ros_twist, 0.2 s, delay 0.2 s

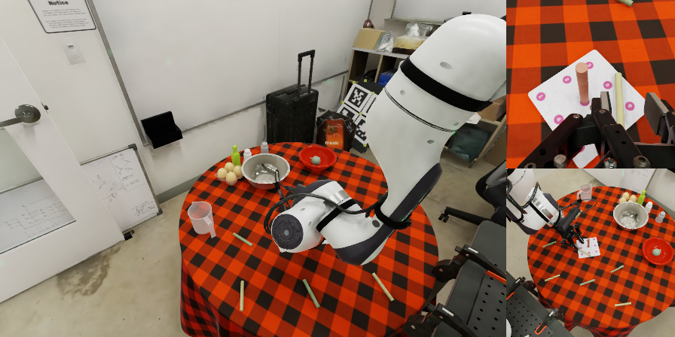R 526 41 66, 11 -70 -70, -99 -17 1, 40. Camera 304 512 709, 59 -52 -62, -69 -73 -4

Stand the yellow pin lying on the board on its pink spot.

twist: {linear: {x: -0.002, y: -0.002, z: -0.025}, angular: {x: 0.00, y: 0.00, z: 0.00}}
gripper: {position: 0.040}
